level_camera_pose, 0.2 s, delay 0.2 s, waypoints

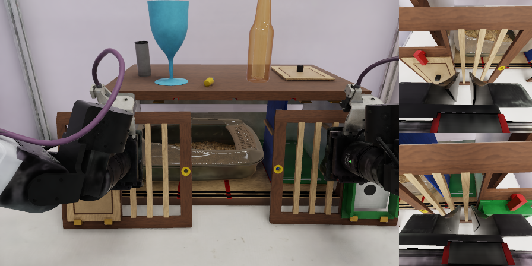R 280 291 500, 2 29 96, 100 0 -2, 27. L -141 282 466, 0 29 96, 100 0 0, 27. Camera 425, 0 40 92, 100 0 0
R570573375502529596600500498027 L465571367500529596600500500027

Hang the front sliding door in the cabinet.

R570573375502528596600500498000 L465571366500530595600500500027
